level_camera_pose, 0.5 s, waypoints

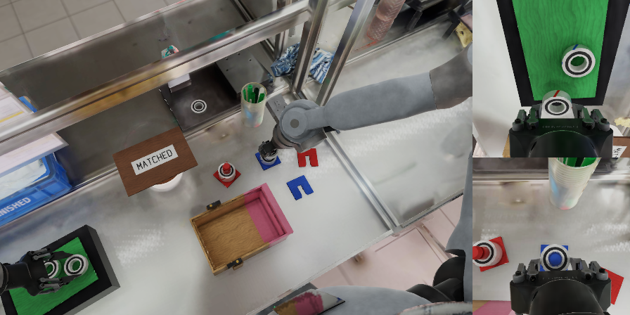R 102 916 429, -12 97 23, 87 0 49, 52. L -394 851 89, 42 88 23, -50 1 87, 52. Camera 988, 0 91 40, 100 0 0
R526729357488597523587500549052 L402713272542588523450501587052

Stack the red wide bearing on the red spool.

R526737357488597523587500548040 L430714295530590532426501567040
